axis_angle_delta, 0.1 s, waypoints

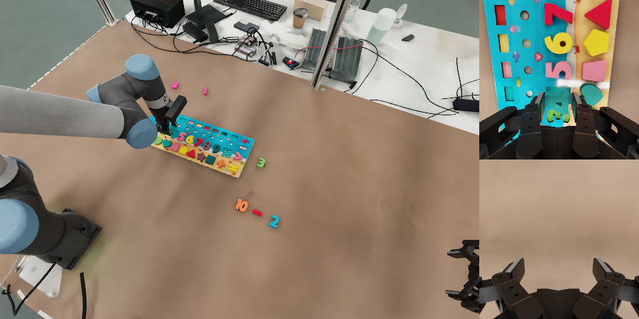R 374 -463 158, 0 0 -100, -100 -1 0, 85. L 482 452 54, 0 0 -100, -100 -7 0, 32. Camera 156 -2 760, 40 20 -89, 44 -90 0

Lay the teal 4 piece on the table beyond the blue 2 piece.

right position: -0.1 0.0 0.1; rotation: -0.75 0.30 -0.59 0.3; gripper: 8.5
left position: 0.2 -2.1 0.6; rotation: 0.97 -0.23 0.00 0.5; gripper: 0.0
